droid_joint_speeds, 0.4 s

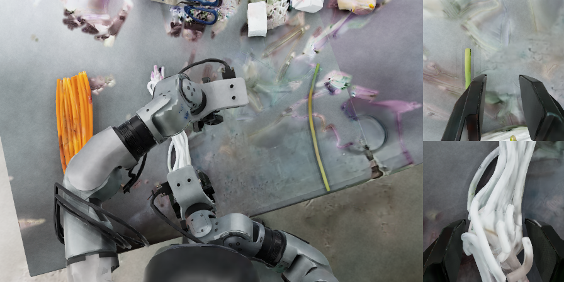R joints -33 -6 55 -19 64 48 -68, 206 59 14, 62 28 -73, 42 -91 1, 51. L joints -90 31 -71 25 -37 53 -48, 337 1 64, 6 -41 -91, -98 -19 2, 29. Camera 148 3 853, 16 1 -99, 4 -100 0

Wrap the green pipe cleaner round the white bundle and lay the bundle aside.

[0.00, 0.00, 0.00, 0.00, 0.00, 0.00, 0.00, 0.87, 0.18, -0.30, -0.01, 0.60, 0.26, -0.62, 0.27, 0.74]
